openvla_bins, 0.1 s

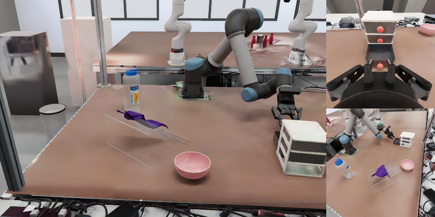R 573 73 1230, -14 87 -47, -99 -7 16, 43. Camera 632, 0 -92 -40

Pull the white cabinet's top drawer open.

126 124 110 128 128 128 129
